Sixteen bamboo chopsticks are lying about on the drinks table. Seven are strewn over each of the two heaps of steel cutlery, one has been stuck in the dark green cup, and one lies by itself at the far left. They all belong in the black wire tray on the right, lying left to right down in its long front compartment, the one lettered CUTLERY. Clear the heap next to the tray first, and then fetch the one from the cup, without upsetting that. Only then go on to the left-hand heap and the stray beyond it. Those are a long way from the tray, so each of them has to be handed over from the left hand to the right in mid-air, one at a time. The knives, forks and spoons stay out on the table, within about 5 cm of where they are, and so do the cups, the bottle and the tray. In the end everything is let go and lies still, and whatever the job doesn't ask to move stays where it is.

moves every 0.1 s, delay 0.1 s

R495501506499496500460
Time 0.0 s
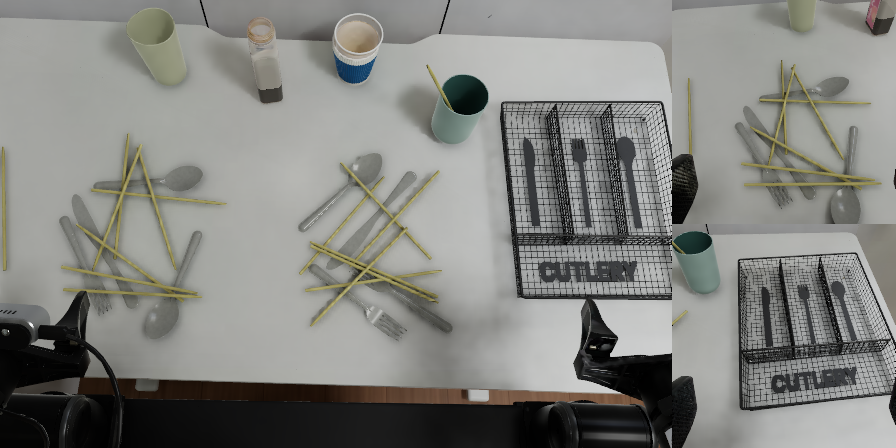C570 R584648279515554583599494486100 L426648286502554584600502496100

R491502512497492500460
R482504521495486501460
R474505528495481501460
R467507529495479501465
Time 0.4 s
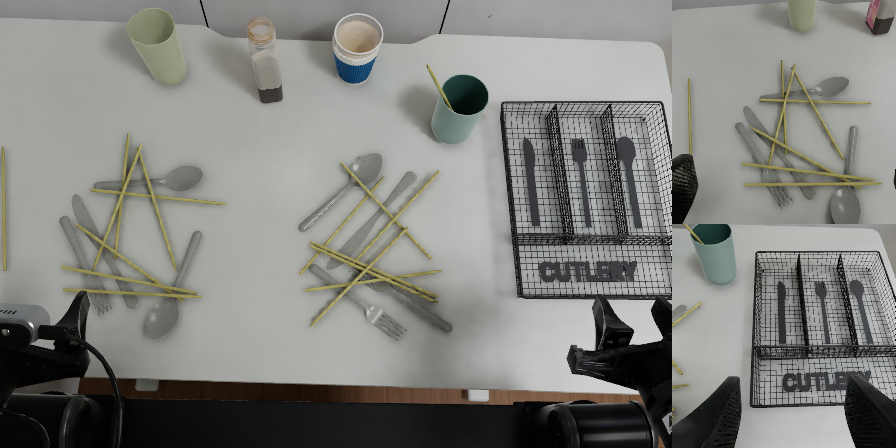C570 R580650283506558581600493498044 L426648286502554584600502496100

R464508527495479500483
R474506519496486500500
R472507515496485500500
R467510514496483499500
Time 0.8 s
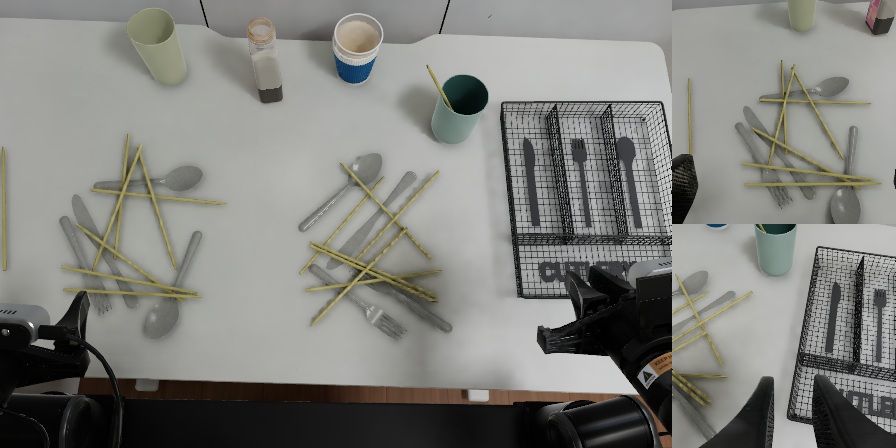C570 R571653291489563577598495518019 L426648286502554584600502496100

R471508512497485499500
R468509509497485499500
R464511507496484499500
R469511506497487499500
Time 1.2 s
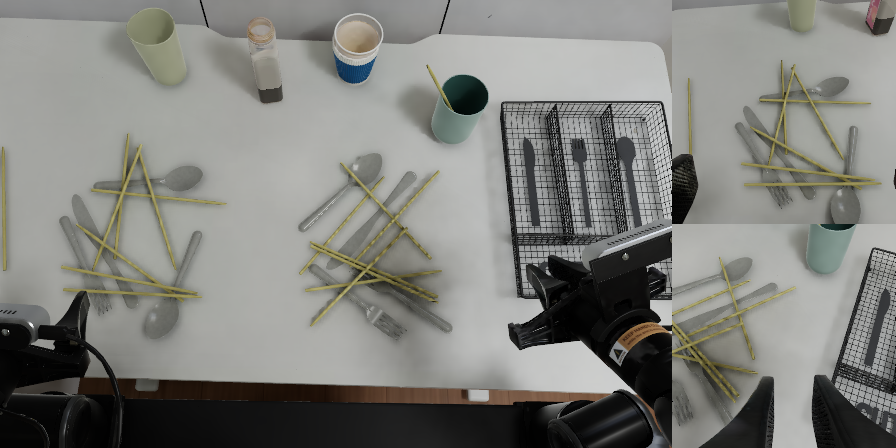C570 R560656294475567570593496537019 L426648286502554584600502496100

R471512504498488498500
R472511502498488498500
R472511500498488498500
R478508501499491498500
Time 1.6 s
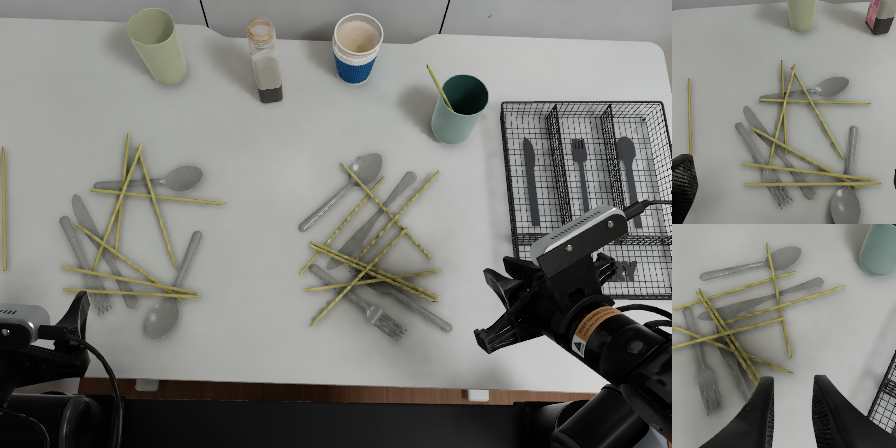C570 R550661294466571562586497551019 L426648286502554584600502496100

R482507500499492498500
R486506500499493499500
R487506499500494499500
R488505498500494499500
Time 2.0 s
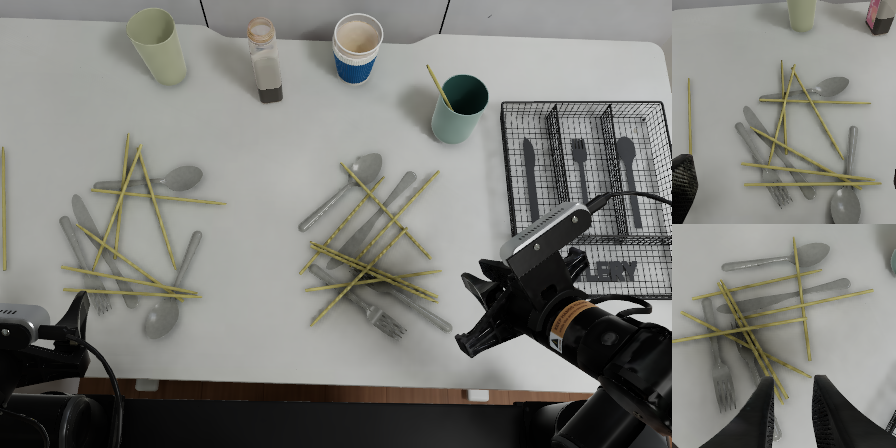C570 R545663294462573557581497558019 L426648286502554584600502496100

R489504499499496499500
R491504500500496499500
R491503500500496499500
R490503500500496499500
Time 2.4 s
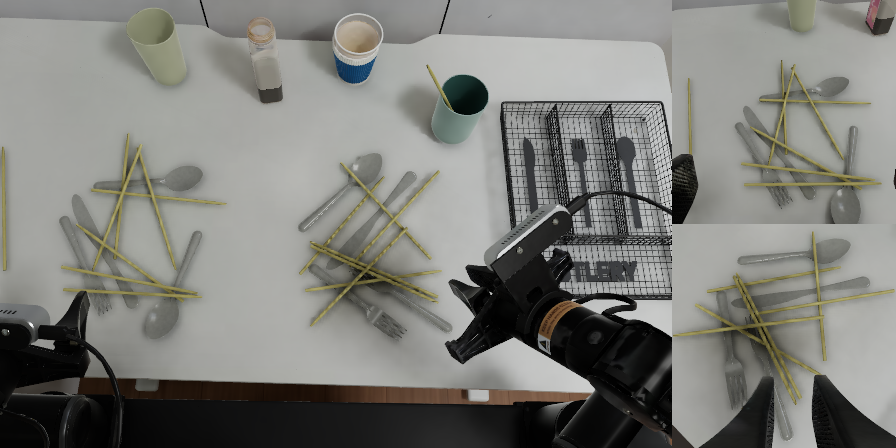C570 R541665293459574554578497562019 L426648286502554584600502496100

R493502501
R496501502
R498499502
R498499502
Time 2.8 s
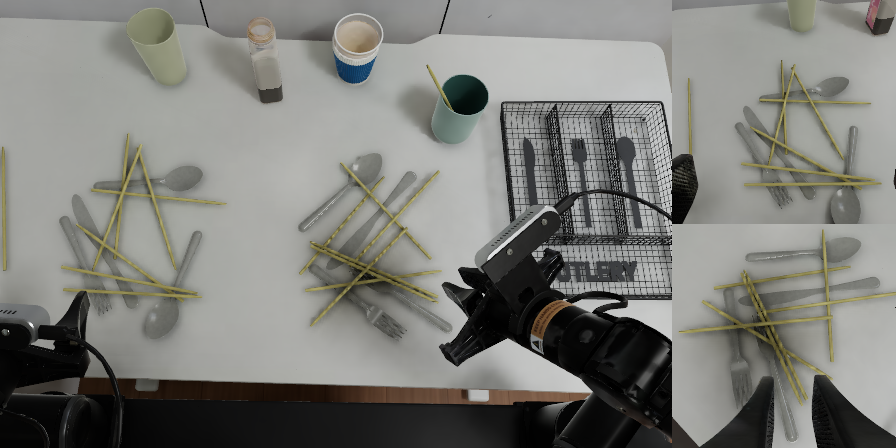C570 R540666292459575552577497564019 L426648286502554584600502496100

R498499502
R498499502
R498499502
R499499502
R499499502
hold
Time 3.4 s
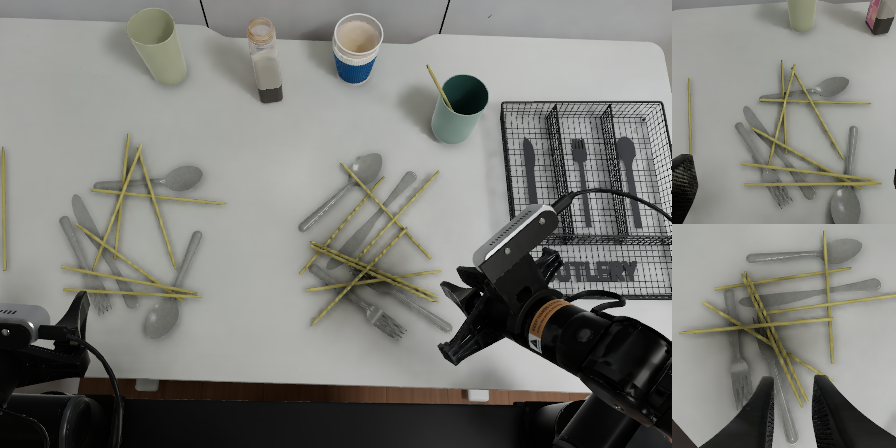C570 R539666292459575552576497565019 L426648286502554584600502496100

hold
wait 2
R497504503499503501500
R494508507497507501500
R493512509493513501500
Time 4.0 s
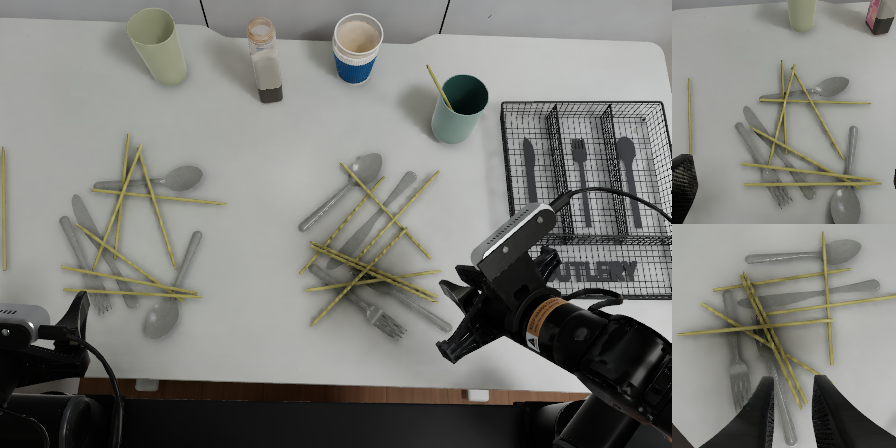C570 R539667293459575552577497564019 L426648286502554584600502496100

R493514510491518501500
R493513510490521501500
R492512511490522501500
R494513511489522500500
